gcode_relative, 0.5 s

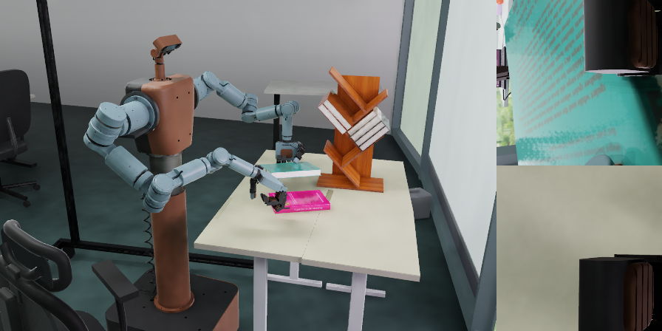R 466 -83 95, -45 -14 -88, -87 -13 47, 77, tips -76 -63 116, -94 -151 119, -71 -165 115, -14 -82 62, 5 -92 53. L 473 381 78, 38 -92 -2, -34 -12 -93, 20, tips -65 85 94, -74 119 110, -51 129 109, -12 83 62, 8 92 53. Camera 980 -1679 856, -32 88 -34, 94 34 0

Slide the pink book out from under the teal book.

T1 G91 G1 X8.1 Y25.9 Z-3.1 A0.9 B-1.6 C-0.1 S67.5
T1 M100 (thumb) 0.5 -2.8 -1.7
T1 M100 (index) 4.3 8.1 0.2
T1 M100 (middle) 4.0 8.2 0.6
T2 G91 G1 X0.0 Y0.0 Z0.0 A0.0 B0.0 C0.0 S12.7
